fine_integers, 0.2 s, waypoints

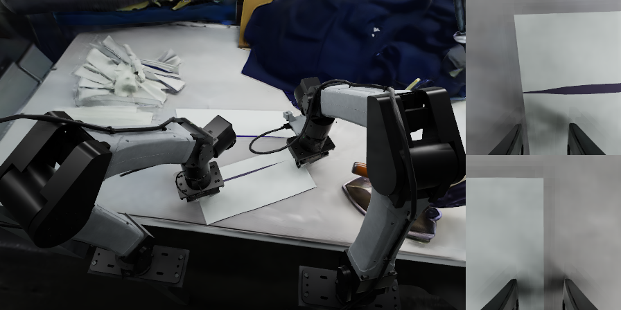R 309 -130 16, -1 -1 -100, 47 -88 0, 30. L 174 120 21, 1 -1 -100, 45 -89 1, 30. Camera -119 4 704, 52 7 -85, 14 -99 0
30855,-13016,1613,30428,7686,-203,3034,17428,11996,2102,30468,7253,121,3004

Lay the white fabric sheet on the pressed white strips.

30346,-13136,833,30417,7541,-346,0,16795,12433,1009,30611,7560,-179,0
